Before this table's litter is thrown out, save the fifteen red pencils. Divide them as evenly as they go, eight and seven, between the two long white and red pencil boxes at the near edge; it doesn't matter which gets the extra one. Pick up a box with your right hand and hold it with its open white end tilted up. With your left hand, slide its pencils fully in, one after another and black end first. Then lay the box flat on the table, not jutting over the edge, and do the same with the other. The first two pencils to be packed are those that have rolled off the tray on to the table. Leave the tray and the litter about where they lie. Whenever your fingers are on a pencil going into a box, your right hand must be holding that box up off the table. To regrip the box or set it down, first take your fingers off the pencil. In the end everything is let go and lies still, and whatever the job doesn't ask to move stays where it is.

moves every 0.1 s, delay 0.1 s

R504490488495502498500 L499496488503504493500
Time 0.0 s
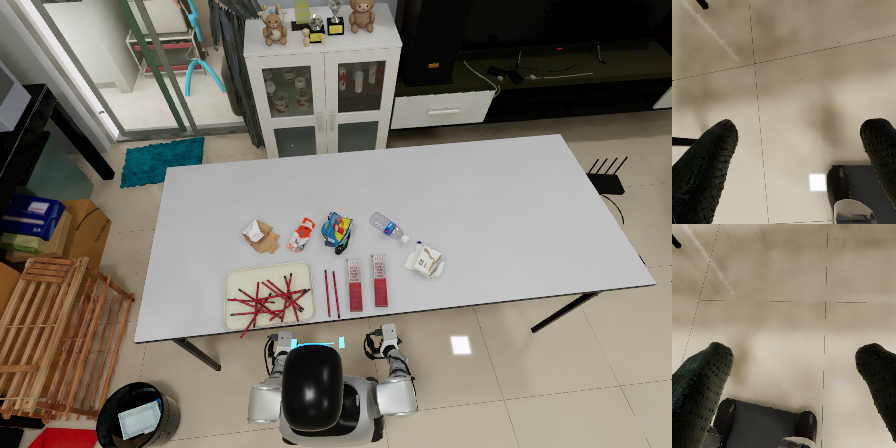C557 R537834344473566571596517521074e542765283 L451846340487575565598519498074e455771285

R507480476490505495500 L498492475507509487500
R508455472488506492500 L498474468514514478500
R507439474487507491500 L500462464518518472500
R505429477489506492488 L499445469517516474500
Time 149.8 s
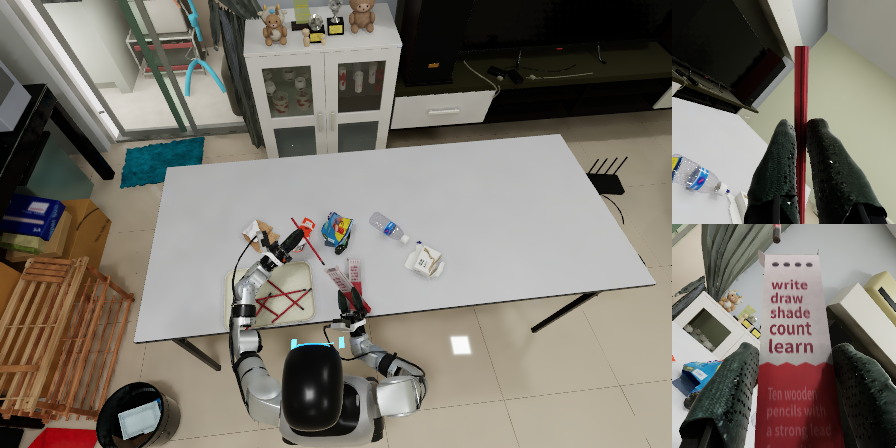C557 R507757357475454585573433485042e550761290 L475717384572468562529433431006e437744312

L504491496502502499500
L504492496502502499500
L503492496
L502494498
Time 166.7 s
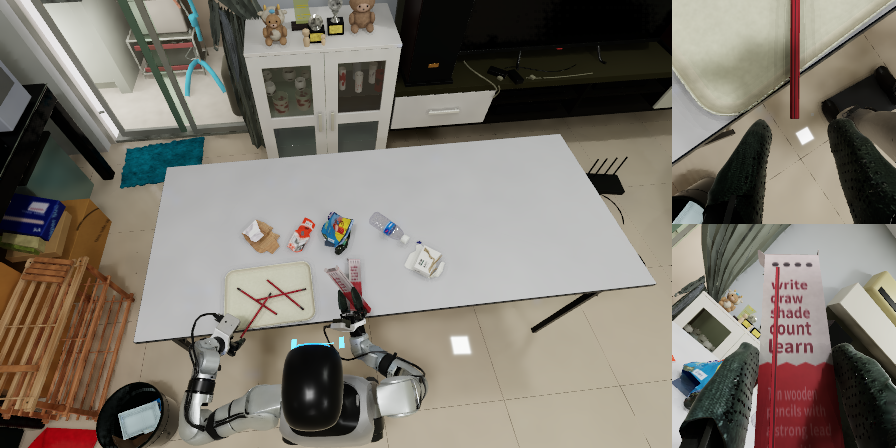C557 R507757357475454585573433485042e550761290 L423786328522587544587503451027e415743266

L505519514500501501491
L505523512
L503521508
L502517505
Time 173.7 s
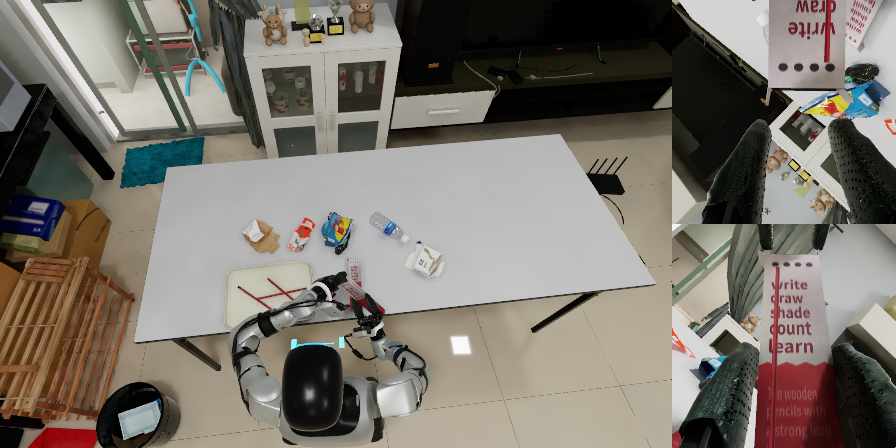C557 R517767355459451577574432496042e552757295 L502750363552548571427568507034e437741314

hold
L493496493499499500500
L485492487498498500500
L466503488489487496500
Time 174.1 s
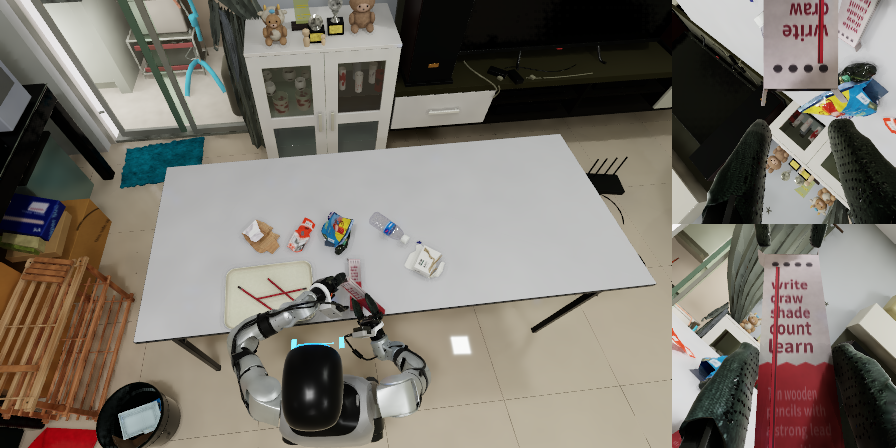C557 R517767355459451577574432496042e552757295 L499749361550549571426567506034e435741312

L453516492480477493500
L446528498474469490500
L446531502473467490500
L446534505472466490500e487499489
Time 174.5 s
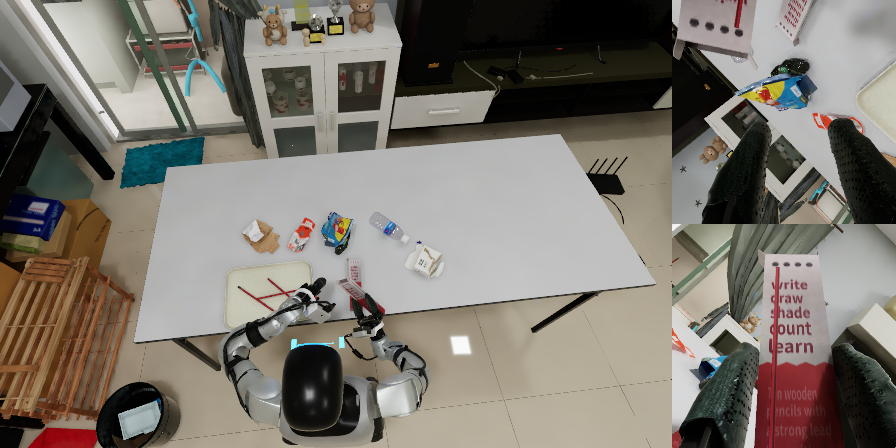C557 R517767355459451577574432496042e552757295 L484756358535562570434569471034e430743308

L445536506471465490500e488495491
L444539504470465490500
L446542502470466490500
L444540503471465490500
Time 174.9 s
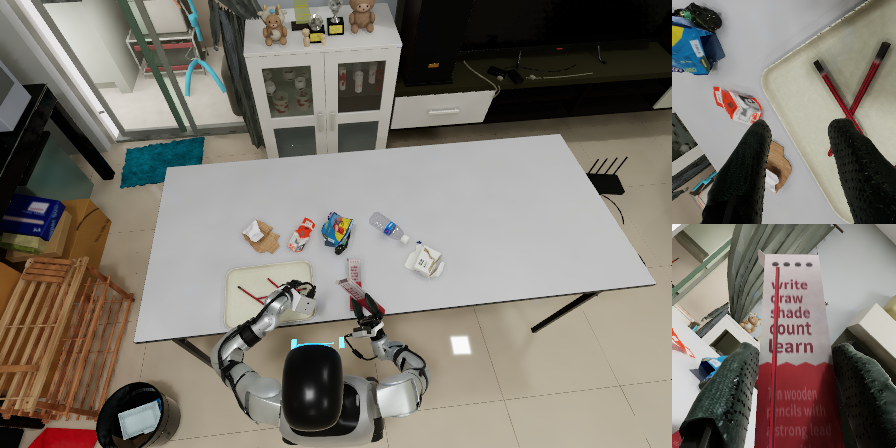C557 R517767355459451577574432496042e552757295 L466769359516581556463558427034e427743304

L443538504471464490500
L448535503473467491500e501489507
L454531502475471491500e504487511
L466525500481479494500
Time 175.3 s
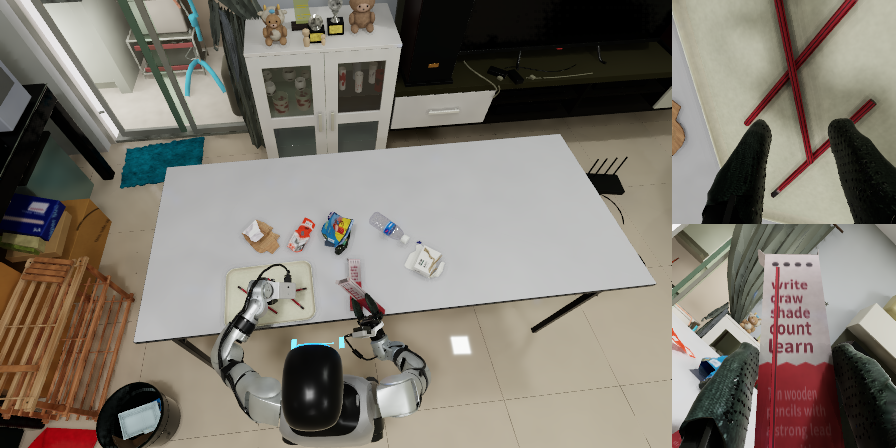C557 R517767355459451577574432496042e552757295 L448781361508595532503532405034e427742305

L475520498486485495500
L486510498493492498500
L494504498496496499500
L499500499
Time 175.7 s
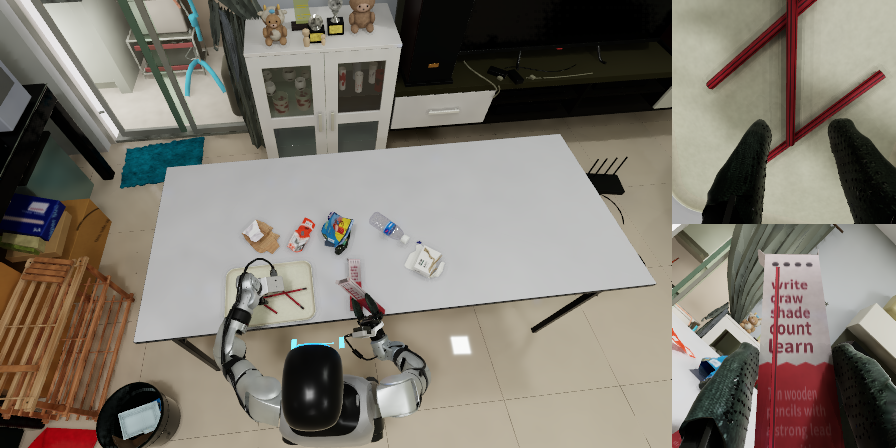C557 R517767355459451577574432496042e552757295 L440787361508598519521517404034e429740308

hold
hold
hold
hold
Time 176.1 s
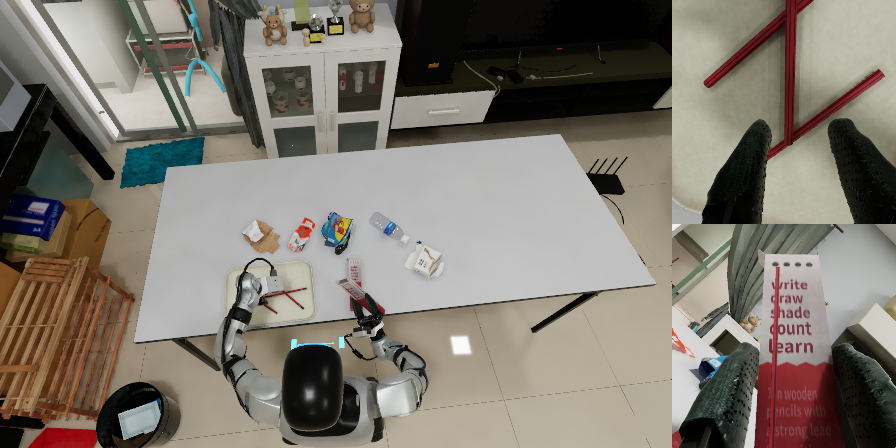C557 R517767355459451577574432496042e552757295 L440787361508598518522516404034e429740308

hold
hold
L499506504502501501483
L499513508503501501483
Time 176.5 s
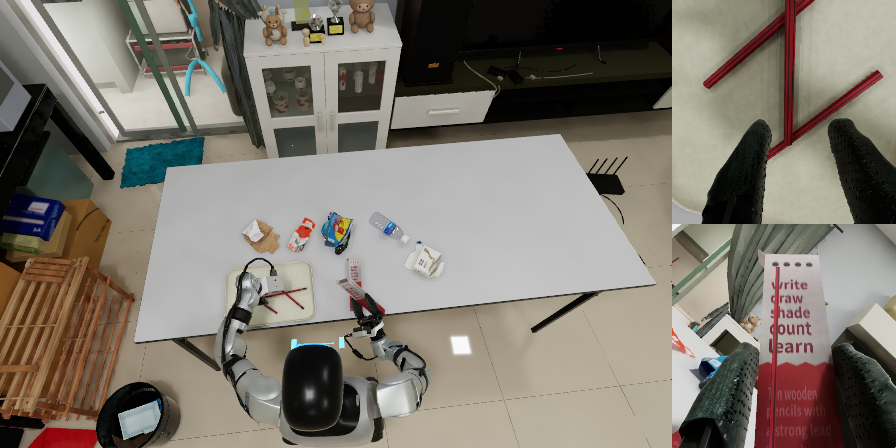C557 R517767355459451577574432496042e552757295 L440787361508598518522516404030e429740308

L500520510503501501491
L500524507
L498521504
L497517503
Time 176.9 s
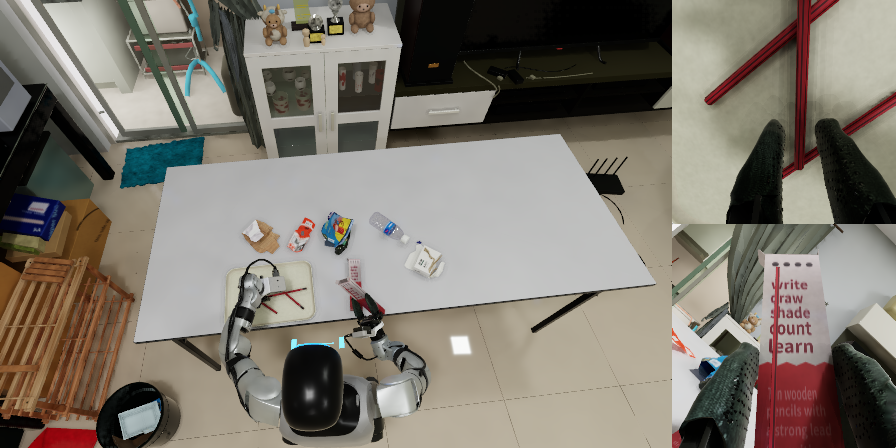C557 R517767355459451577574432496042e552757295 L441794364509597520521518404018e432742310

L497512501
L498509500
L498506500
L498505500
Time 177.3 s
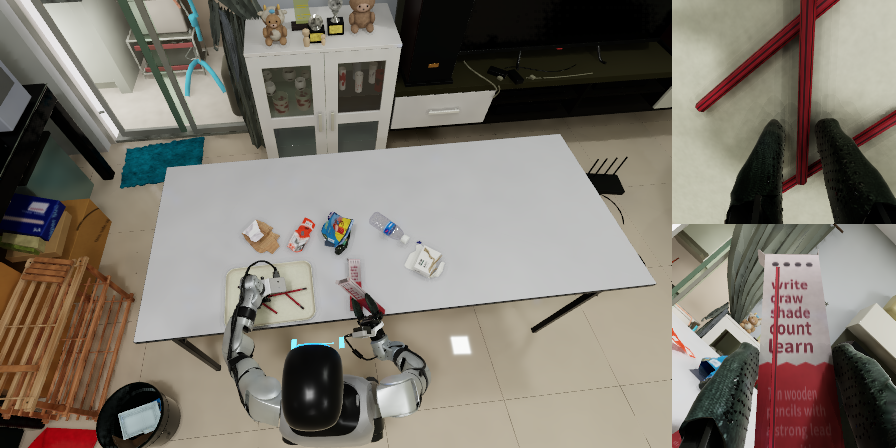C557 R517767355459451577574432496042e552757295 L440796364509598520520518404018e433743310

L498505499500500501483
L499505499500499501483
L500505498499500501495
L499504498
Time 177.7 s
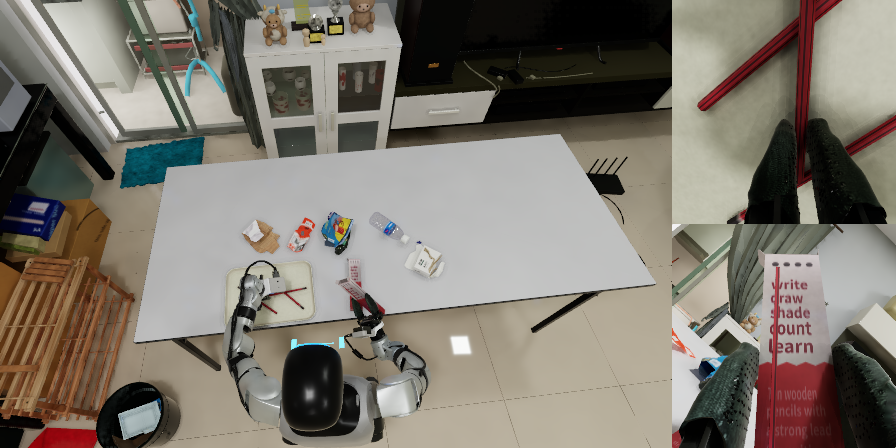C557 R517767355459451577574432496042e552757295 L440796365508597521521519404005e433743310

L500504498
L500504498
L499496498500500501506
L500488498
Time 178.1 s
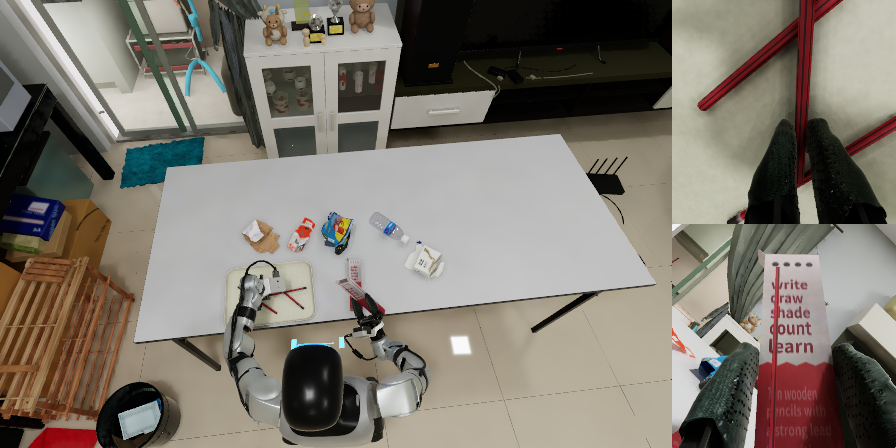C557 R517767355459451577574432496042e552757295 L440796365508597521521519404005e433743310

L507470500506506503500
L513454503514510504500
L522445506525517507500
L531445507531522508500e478489483
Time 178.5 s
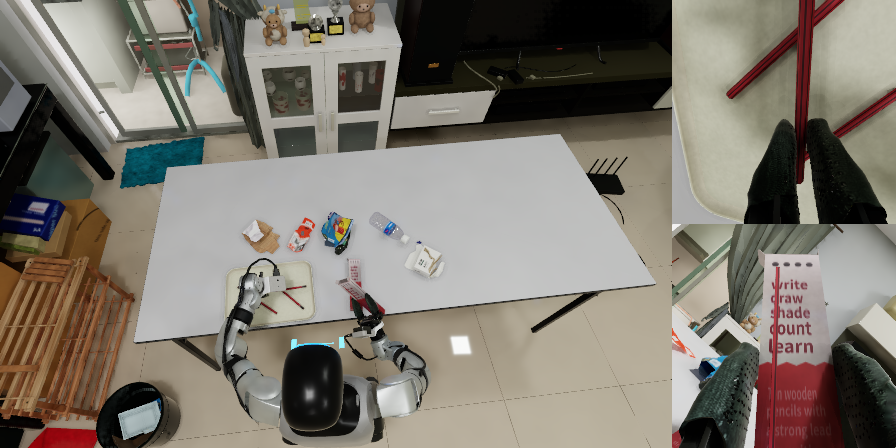C557 R517767355459451577574432496042e552757295 L442784365505594532510532406005e428740307

L535443510536525509500e482489484
L536444509536526509500
L536445508536526509500
L534443508537525509500
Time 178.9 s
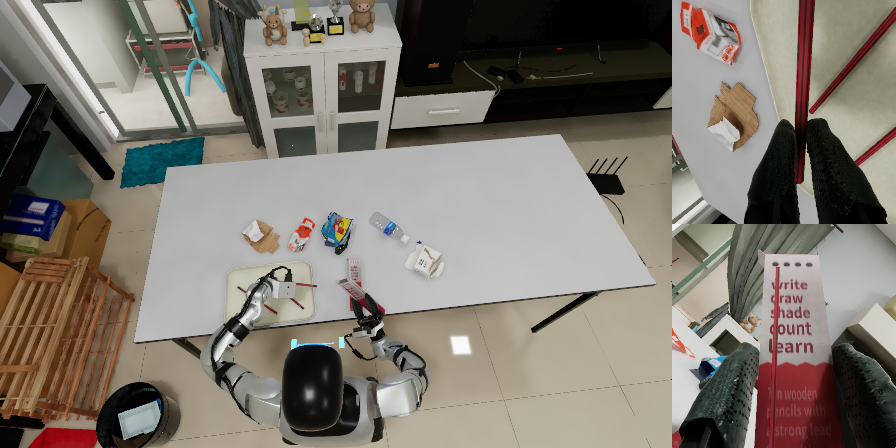C557 R517767355459451577574432496042e552757295 L451768368509578562482563424005e422737302

L533441508538525509500
L532440508538525510500
L532441507538525510500
L532441506538525510500
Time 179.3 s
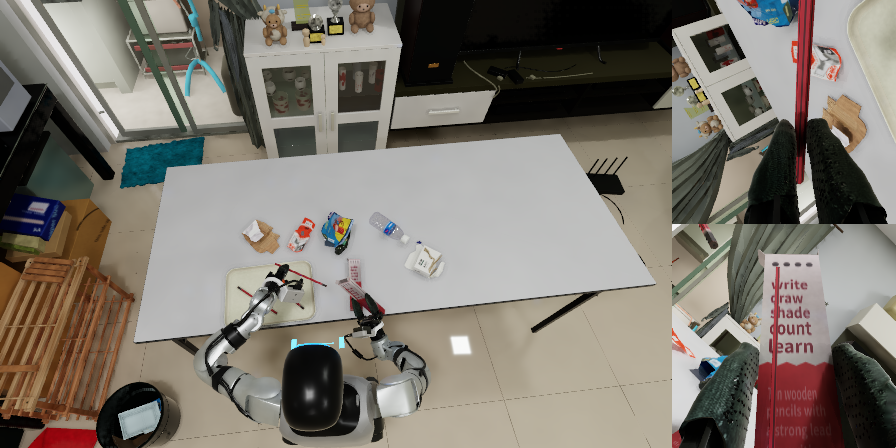C557 R517767355459451577574432496042e552757295 L464748372527543586453584473005e419734299

L531440506538525510500
L530441506537524510500
L528451504533521509500
L528462501530519508500
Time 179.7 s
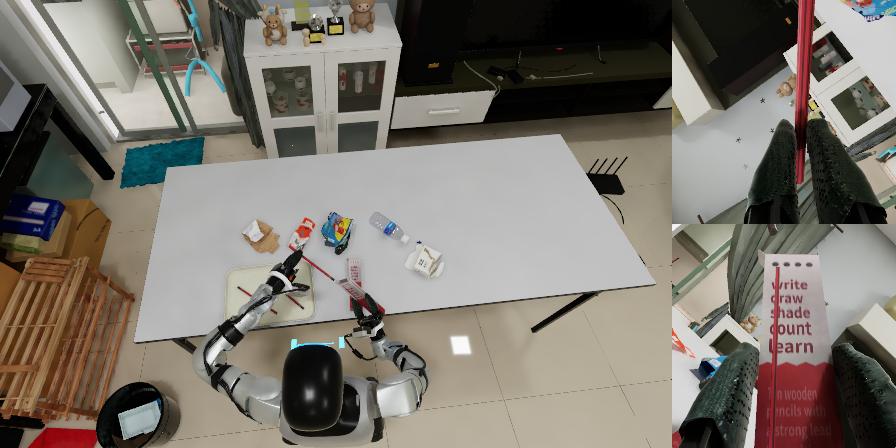C557 R517767355459451577574432496042e552757295 L474730374548512587444580520005e420732300

L523483498520513506500
L519498496511507504500
L510502497505502501500
L504499499
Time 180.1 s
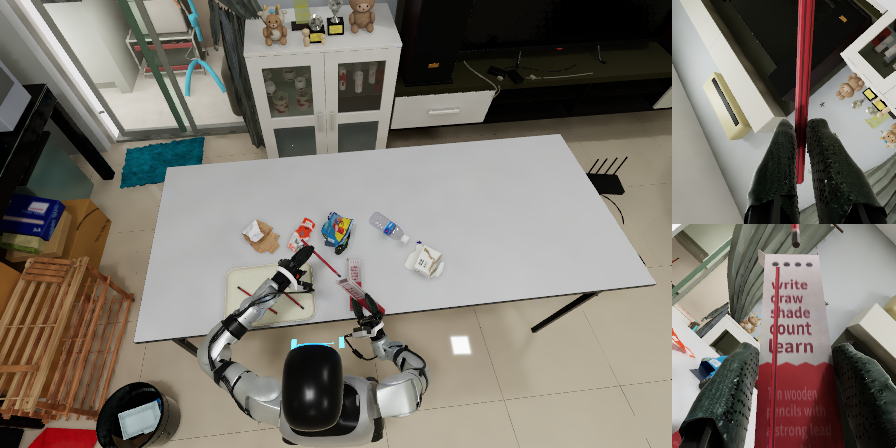C557 R517767355459451577574432496042e552757295 L482725374561499579443569545005e422733303

L500496500
L499496500
L499496500
L499496500
L499496500
L499497500
L500497500
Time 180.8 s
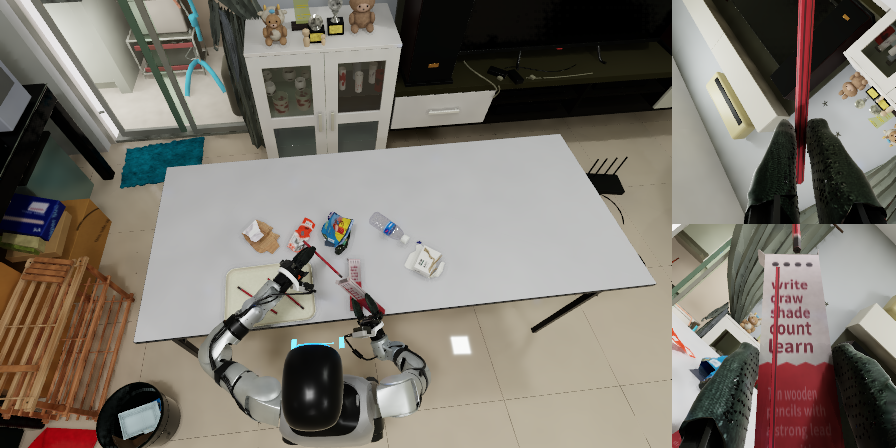C557 R517767355459451577574432496042e552757295 L483725374561497579443569546005e422733303

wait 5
L499503499
L497505498500499498500
L500507497
L503506496
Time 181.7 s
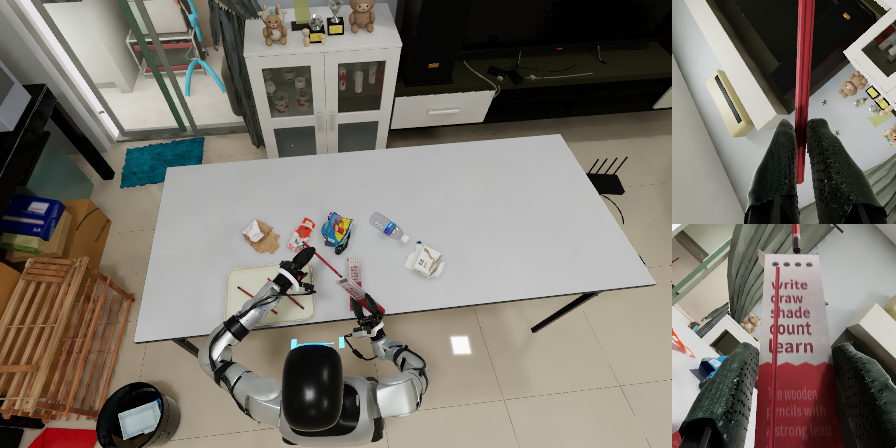C557 R517767355459451577574432496042e552757295 L482726373560496580444570545005e422735303

L507508496
L510513495
L514520493
L517523492
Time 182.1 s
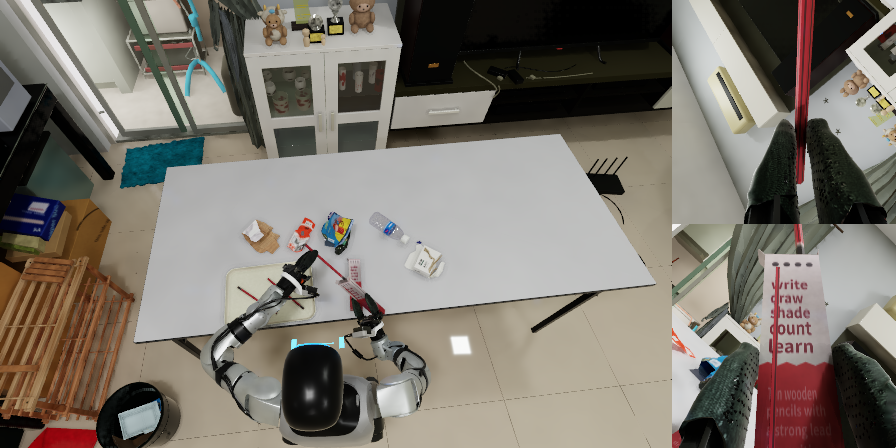C557 R517767355459451577574432496042e552757295 L485729372560495580445570546005e424738303

L524532489
L529539487
L532543484
L532543483
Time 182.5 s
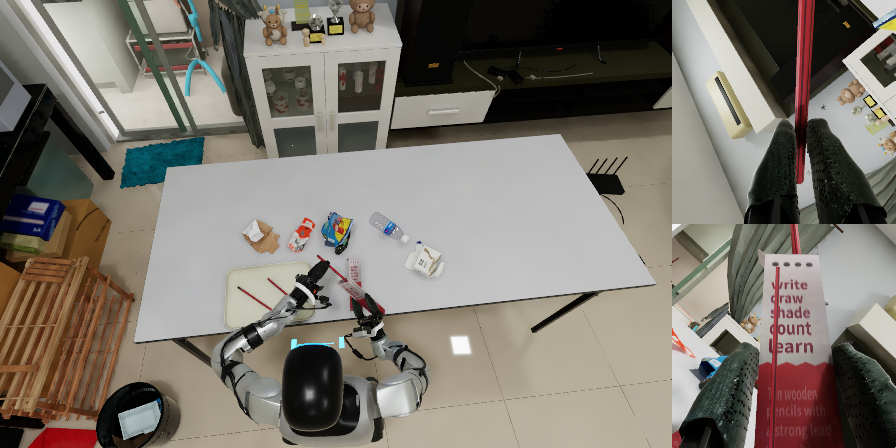C557 R517767355459451577574432496042e552757295 L496741367560495580446571545005e428746304

L523532488501499503500
L514521492502499503500
L506512495501500502529
L504509496499500502529
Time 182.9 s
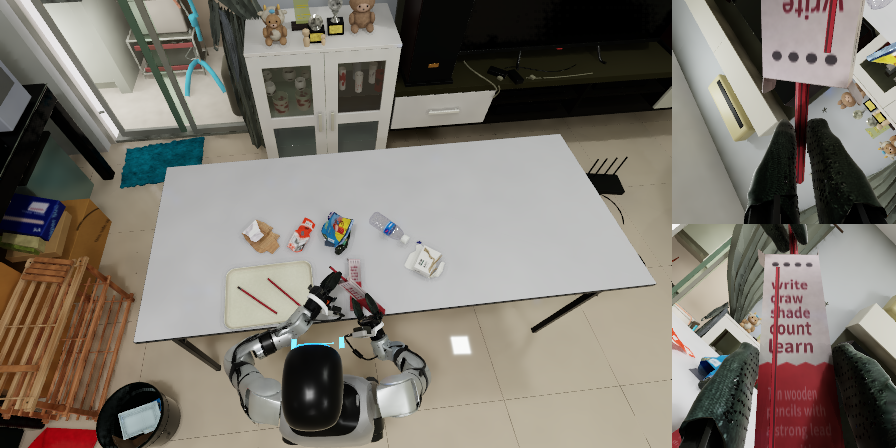C557 R517767355459451577573432496042e552757295 L501748365559494580445569546011e433752304

L503505497499501501518
L503504497
L504503496
L504503496
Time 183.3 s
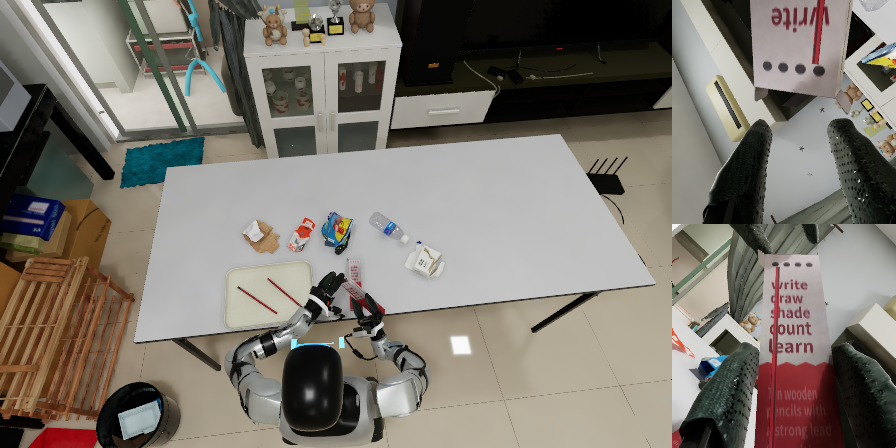C557 R517767355459451577574432496042e552757295 L501749365559495581444569545033e434753304

L503503497
L494500493
L485497489499500501500
L470505487488495503500
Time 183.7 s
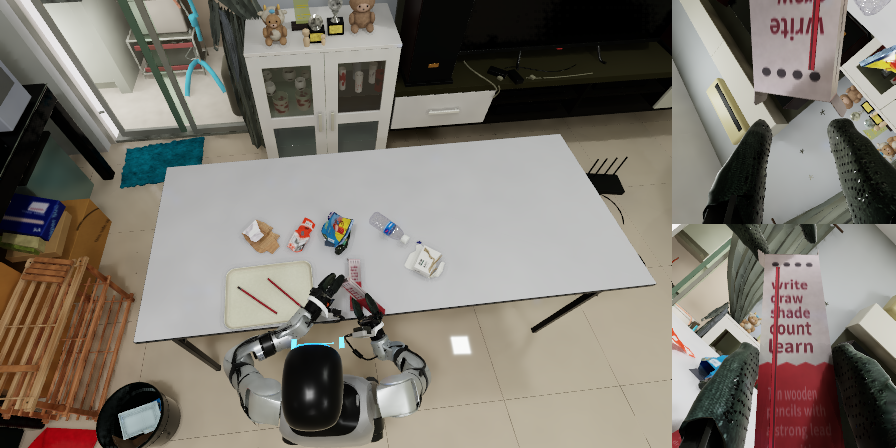C557 R517767355459451577574432496042e552757295 L499750363560497580443568546033e431751302

L461513488478489504500
L459523490469486506500
L461529491466485506500
L461533493464484507500
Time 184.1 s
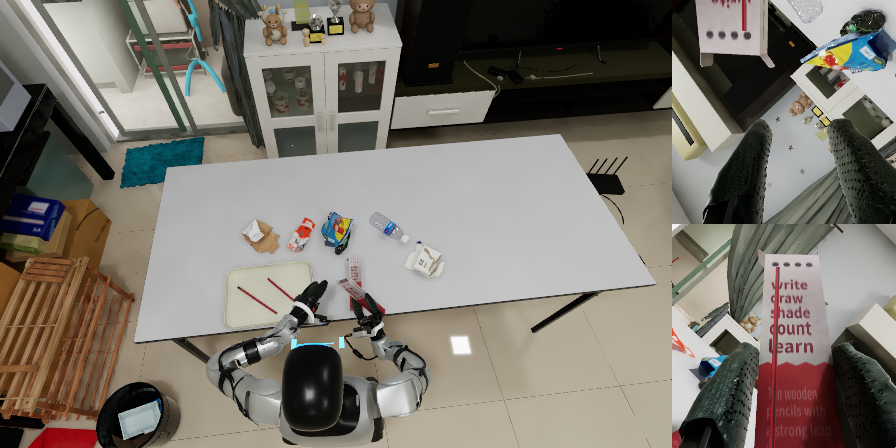C557 R517767355459451577574432496042e552757295 L486756359547521585434573518033e424746298

L460533493464484508500
L459533493463484508500
L457535493463483508500
L456536493463482509500
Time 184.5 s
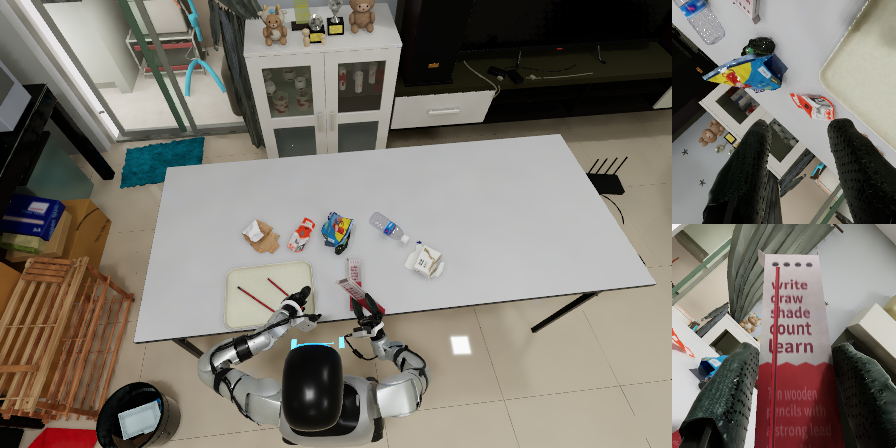C557 R517767355459451577574432496042e552757295 L472766356527560575428565475033e420740298

L455535493463482509500
L454535493463482509500
L454535492462482509500
L458533491465483508500
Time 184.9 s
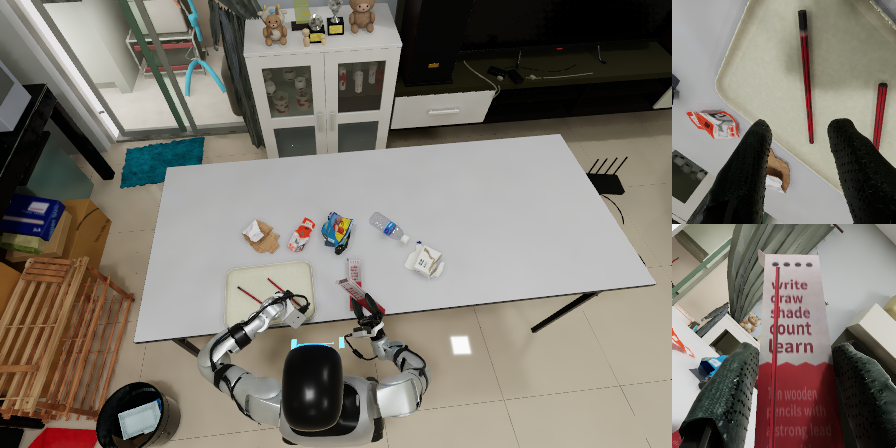C557 R517767355459451577574432496042e552757295 L456779353504591542433533434033e422737302

L461529491468484507500
L470521493477488506500
L477515495483491504500e508491511
L486507496491495502500e503491506
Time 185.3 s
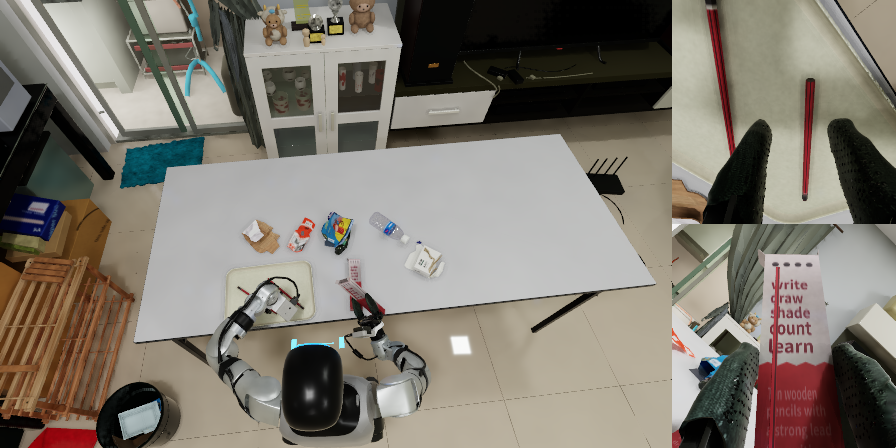C557 R517767355459451577574432496042e552757295 L446786351494599515441508419033e426736306

L492504497495497500500
L496503497497498500500
L497500499
hold
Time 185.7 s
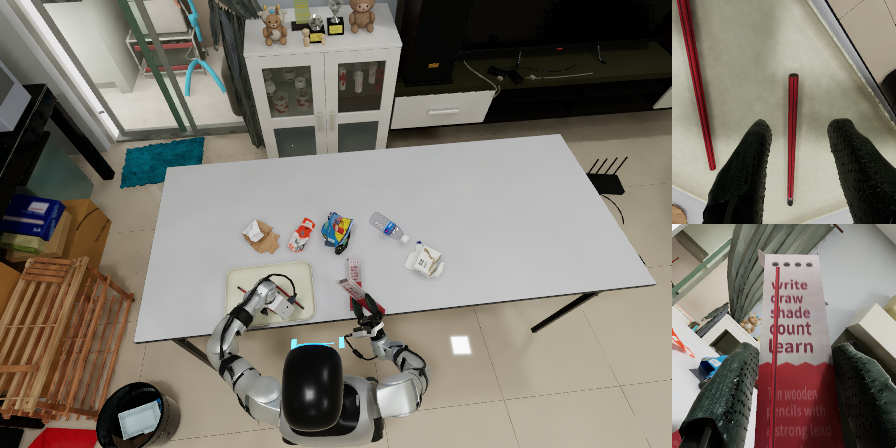C557 R517767355459451577574432496042e552757295 L444787350492599509444502417033e426734308

hold
hold
hold
hold
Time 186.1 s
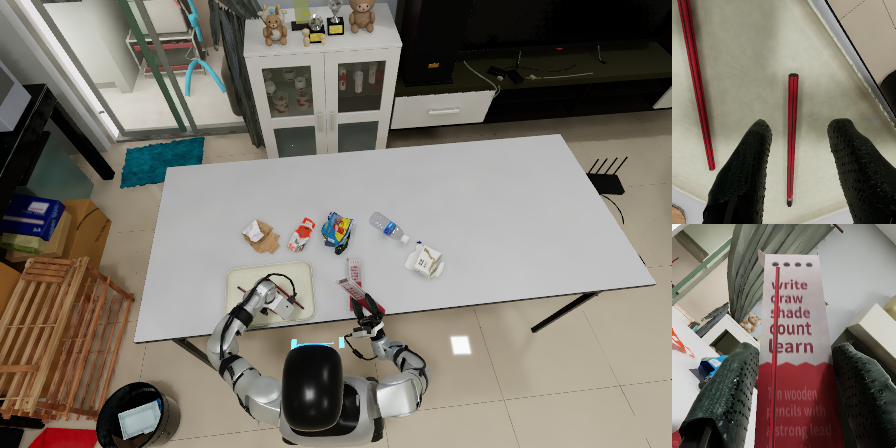C557 R517767355459451577574432496042e552757295 L444787351492599508444503417033e426734308

hold
hold
L499508503502500500484
L497515506503501500484
L496522507503501500491
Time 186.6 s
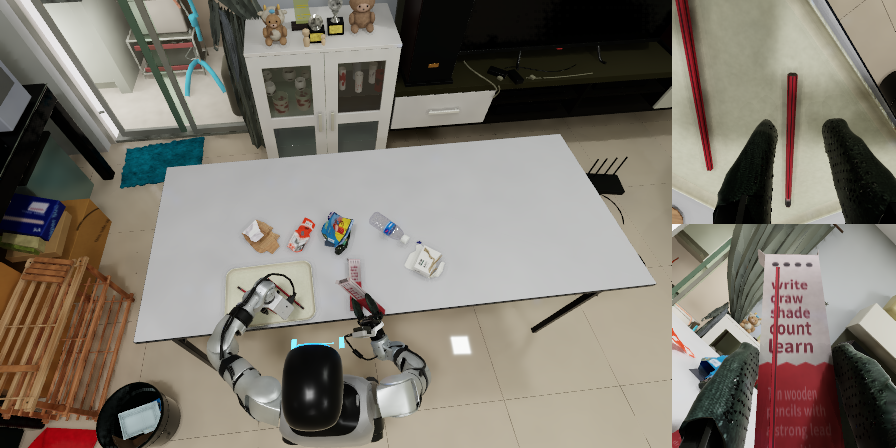C557 R517767355459451577574432496042e552757295 L444789351493599509445504417019e427735308

L496524506
L497521504
L498517502
L498512501
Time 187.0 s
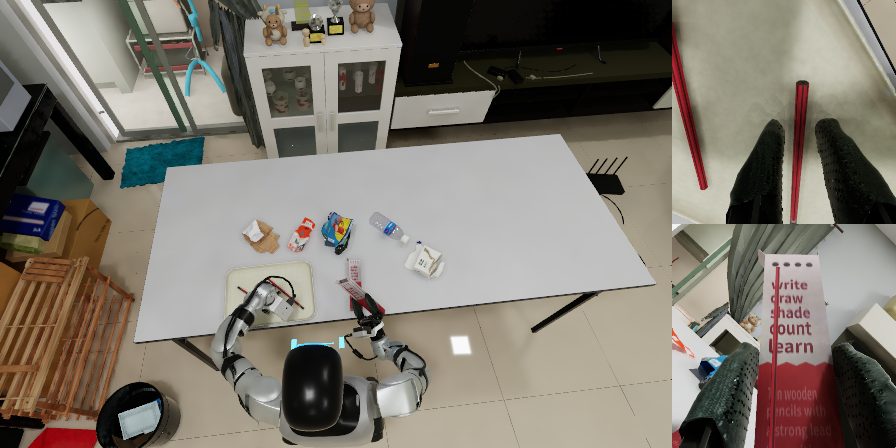C557 R517767355459451577574432496042e552757295 L443795353493599511444505417018e428737308

L499509500
L500506500
L500506499
L500506499500500500482
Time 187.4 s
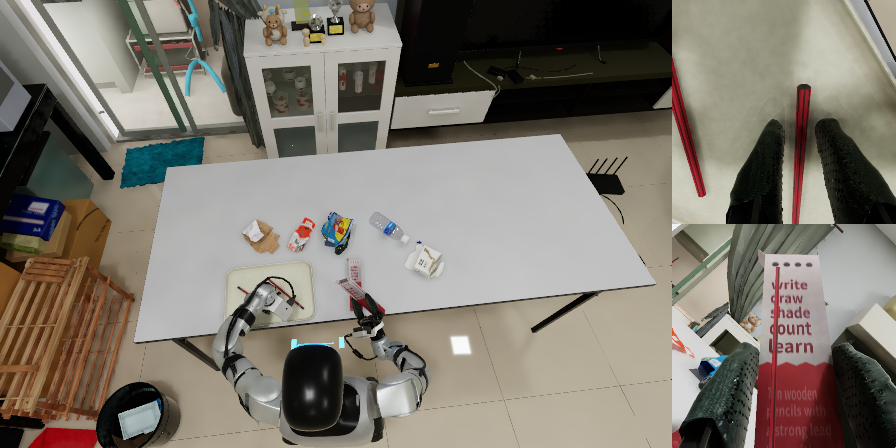C557 R517767355459451577574432496042e552757295 L443796353493599511444505418018e429738309

L501506499500501500482
L502506498500501500494
L501506497
L501506497
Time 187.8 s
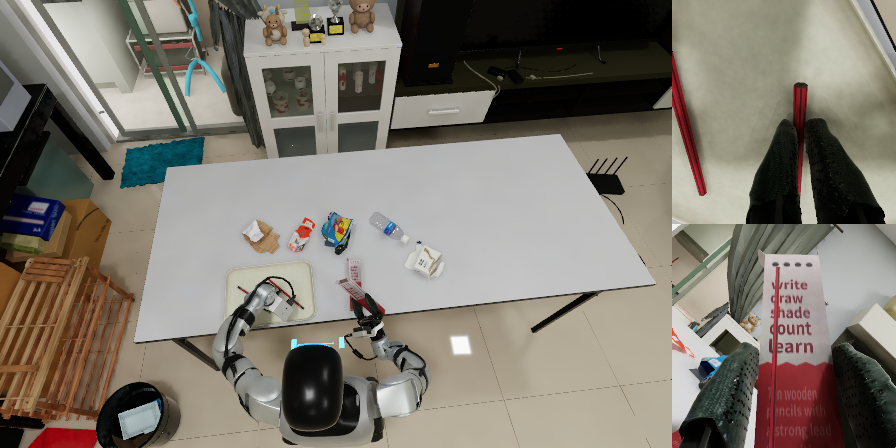C557 R517767355459451577574432496042e552757295 L443797353493599511444505418004e428738309

L500506498
L500498498499500501508
L500490498
L505473499497496493500
L512458503495491484500
L520453507493485472500e501478506
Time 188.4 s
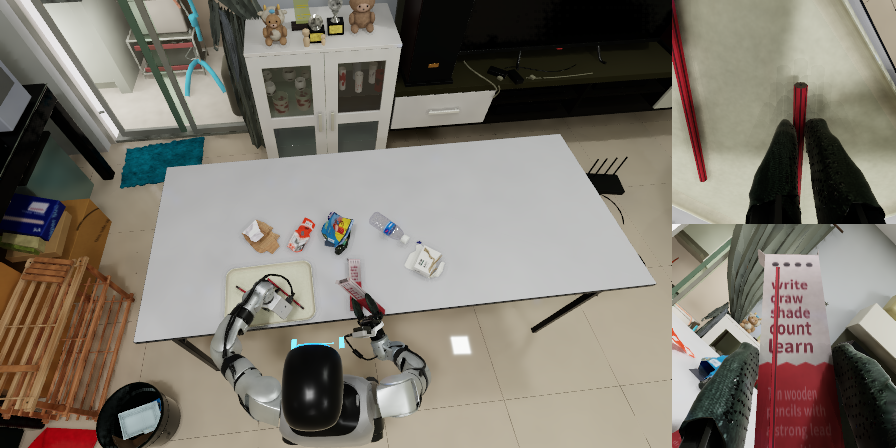C557 R517767355459451577574432496042e552757295 L443791353495599509447505415004e428735309

L522456508490481466500e505481509
L523459508489478463500
L523461507488478463500
L524457510489478462500
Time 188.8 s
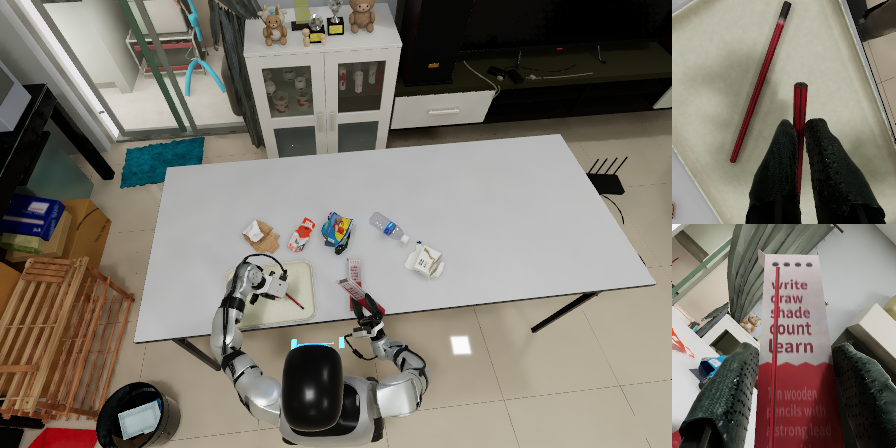C557 R517767355459451577574432496042e552757295 L451773357536593502476511404004e430729312

L523455511489477462500
L522455512489477462500
L522456511489477462500
L522458510488478462500
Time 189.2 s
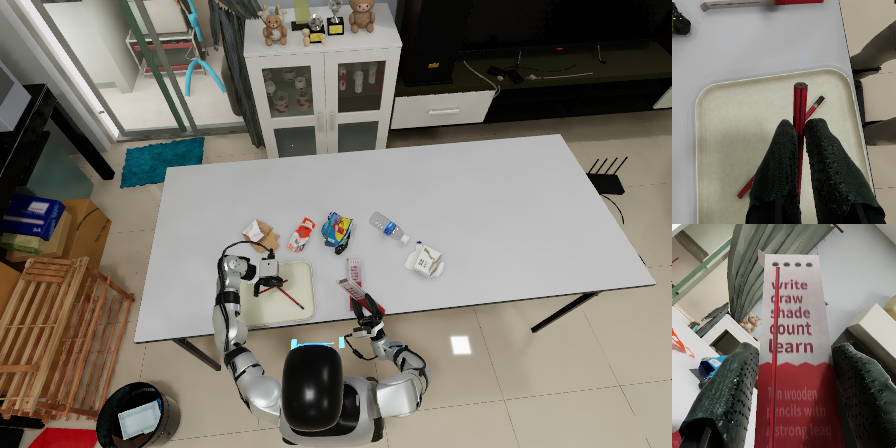C557 R517767355459451577574432496042e552757295 L459757362572568509508504400004e432727314

L522457511488479462500
L524454512489479462500
L524453512489479462500
L524452510489480462500
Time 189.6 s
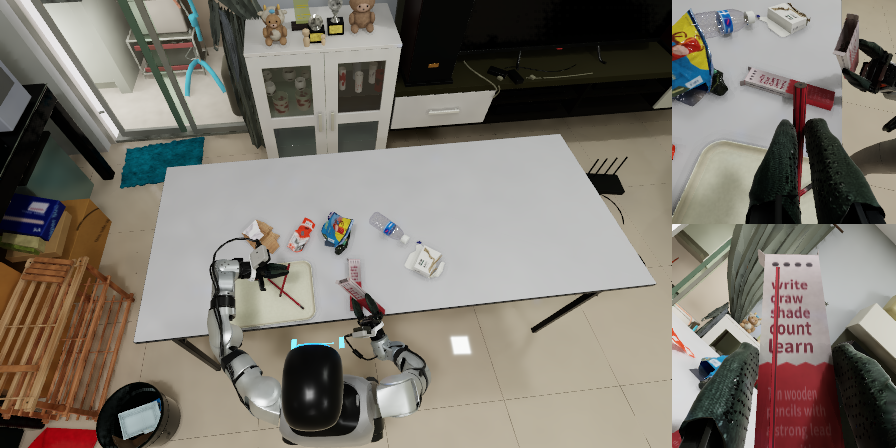C557 R517767355459451577574432496042e552757295 L464744366590538523531486406004e429728311

L525451510489480462500
L524450509490480462500
L523448509491480462500
L523452506493482465500
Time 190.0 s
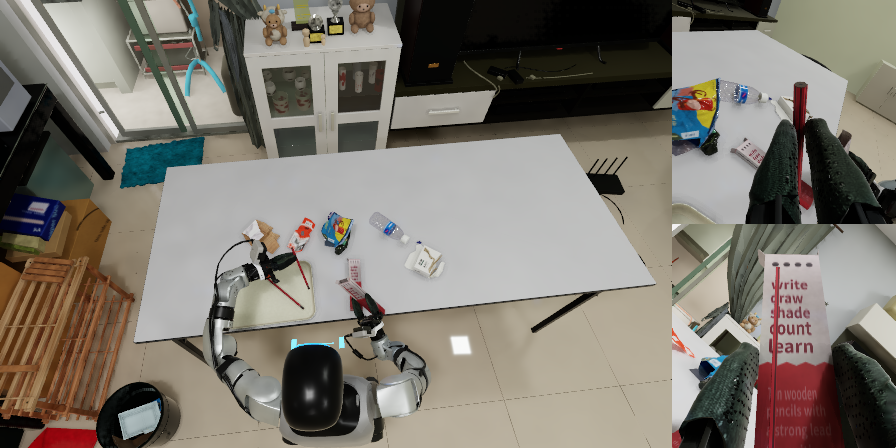C557 R517767355459451577574432496042e552757295 L471731372588503547544457421004e425734306

L522457504493484468500
L520473499497489478500
L516489495499494487500
L509496496501497495500
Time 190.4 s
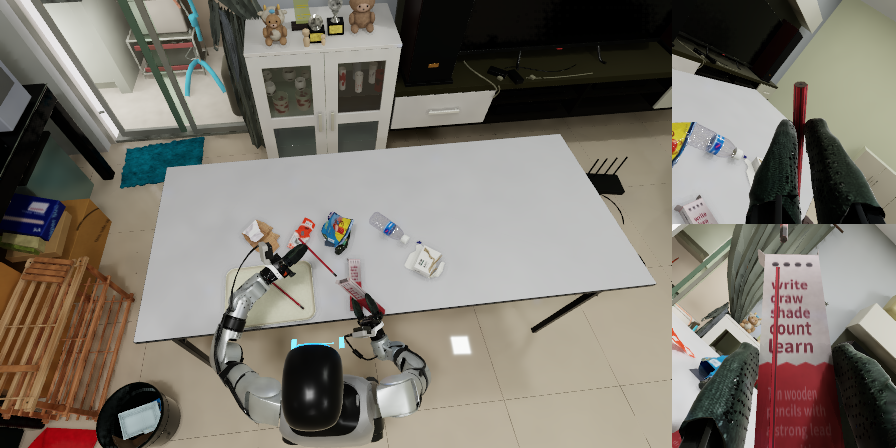C557 R517767355459451577574432496042e552757295 L478721374576481563540438433004e426743304

L504496497501499497500e505509499
L501496498e504506500
L501498498
L500498498
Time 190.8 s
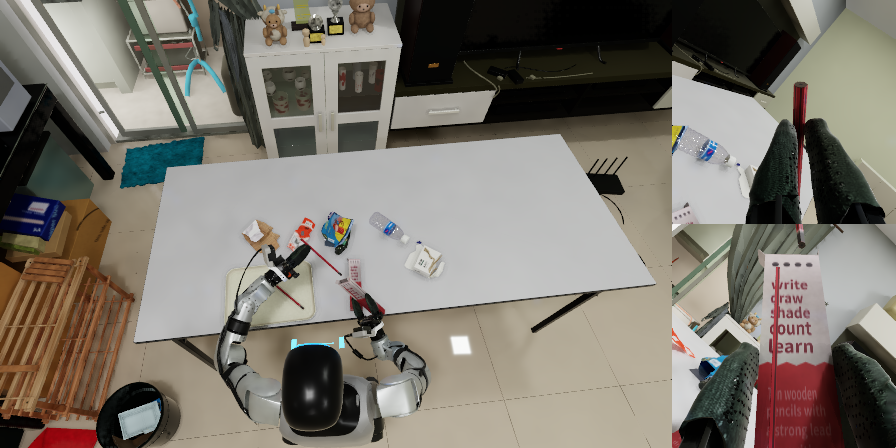C557 R517767355459451577574432496042e552757295 L480721373574478564539436434004e427746304

L501499498
hold
hold
hold
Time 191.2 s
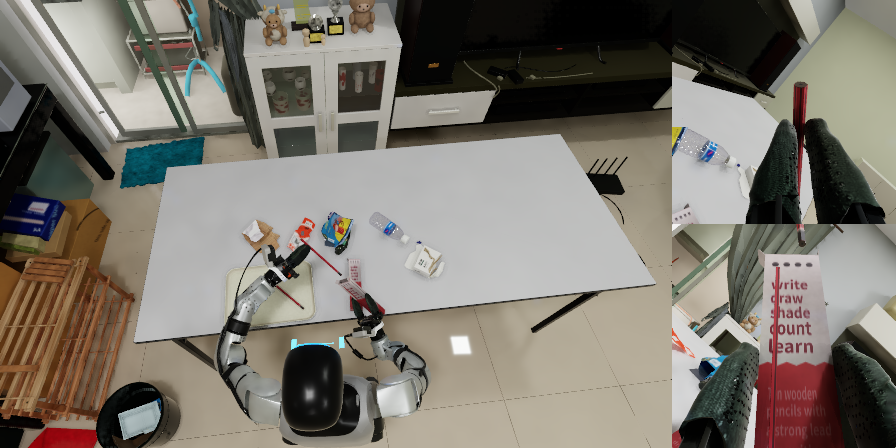C557 R517767355459451577574432496042e552757295 L480720373574478564539437433004e427746303

hold
L504503498501500501500
L507506496
L507507496
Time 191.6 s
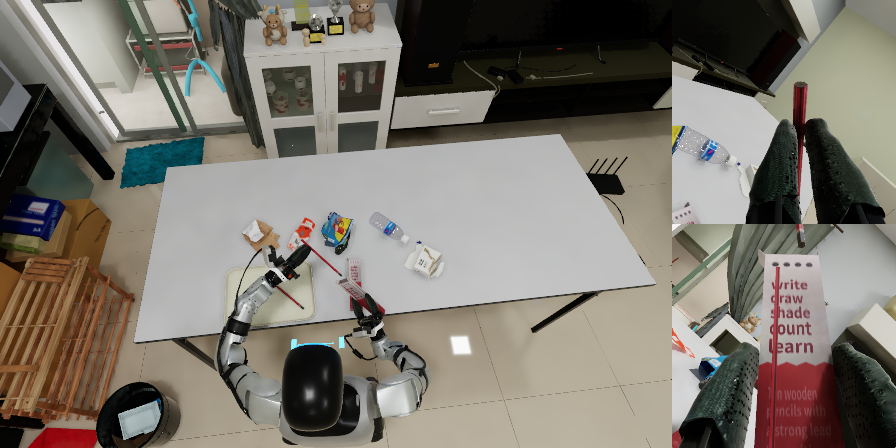C557 R517767355459451577574432496042e552757295 L481721372574478564539437433004e428747303

L507507496
L509510496e508513497
L511512495e510516497
L511512495
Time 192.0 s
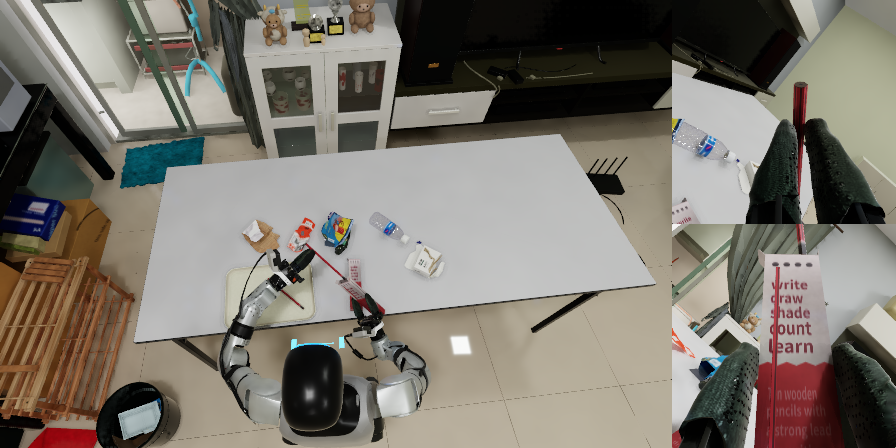C557 R517767355459451577574432496042e552757295 L484724371574478564539437433004e429750302

L509511495
L512513494
L515515492
L524526487
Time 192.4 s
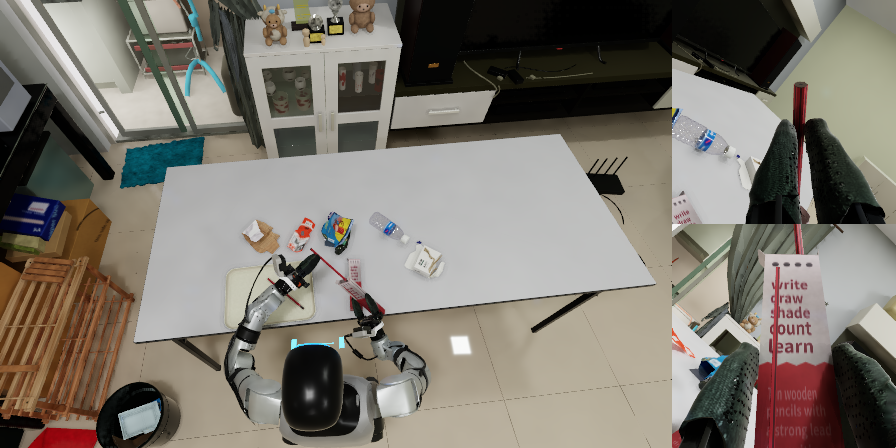C557 R517767355459451577574432496042e552757295 L487729369574478564540437433004e432755300

L531534483
L536539481
L537539481
L528529485
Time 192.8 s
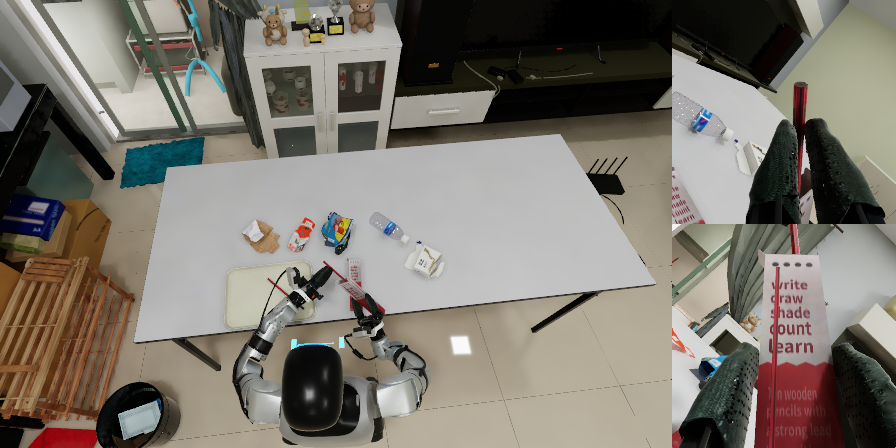C557 R517767355459451577574432496042e552757295 L499742364573478565539436434004e438762296

L519520490
L511510494501501502530
L508505495501501501530
L505503495500501501518
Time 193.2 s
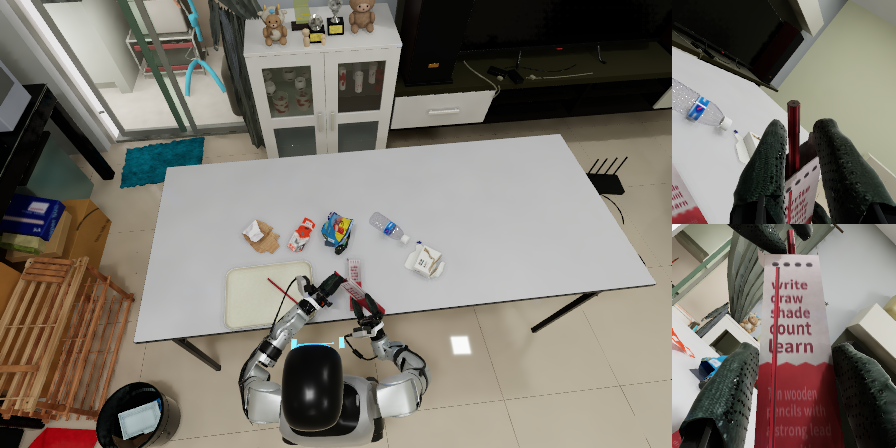C557 R517767355459451577574432496042e552757295 L502747362573478565541438433031e441765294

L505503496
L505502496
L505502496
L504501496
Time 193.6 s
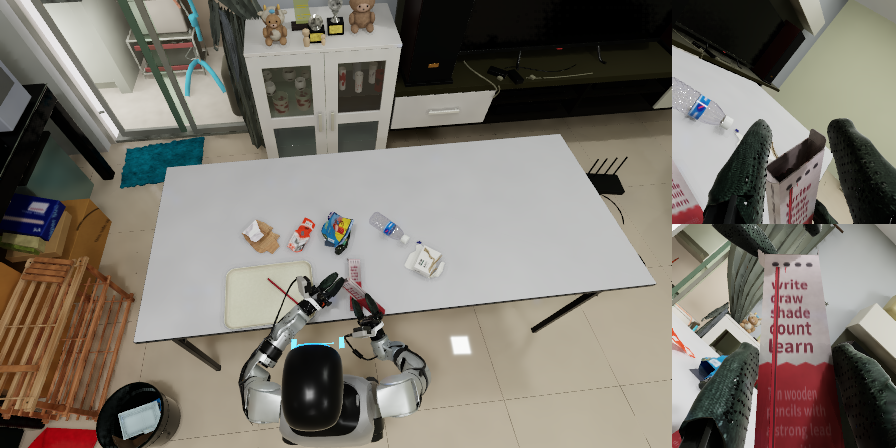C557 R517767355459451577574432496042e552757295 L503747362573479565541438433033e441765294

L493500494
L482499492499499501500
L468508496489491506500
L461515502479483510500
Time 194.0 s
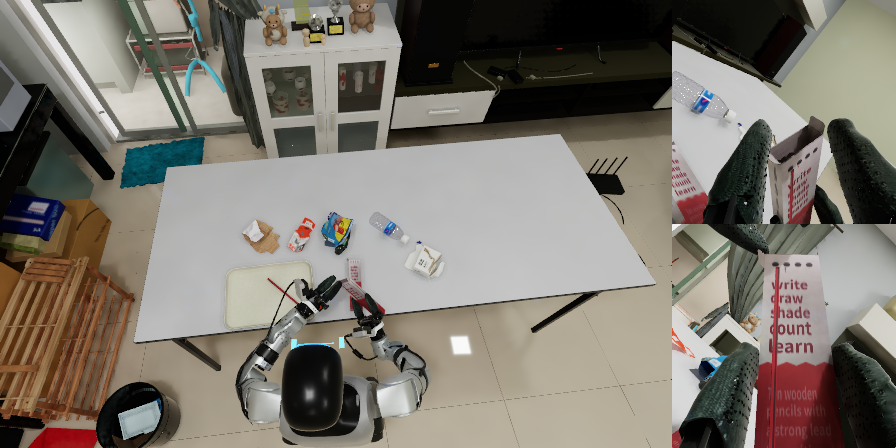C557 R517767355459451577574432496042e552757295 L497750360572485568546437437033e437764291

L461523507473478513500
L464526510471476515500
L465530511470475516500
L464532511469474517500
